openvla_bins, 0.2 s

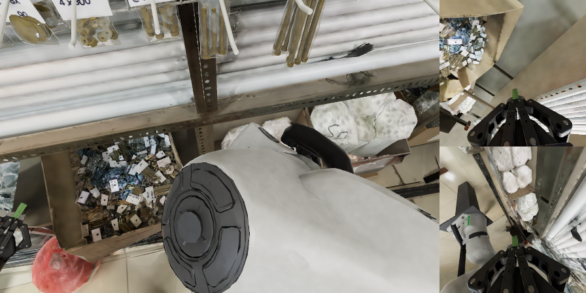R 173 60 413, 55 5 84, -2 -100 7, 0. L -499 155 586, 25 -84 49, -68 -51 -53, 0. Camera 1002, 0 -44 -90

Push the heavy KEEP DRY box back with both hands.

99 112 155 141 137 84 0 113 149 150 111 129 95 0
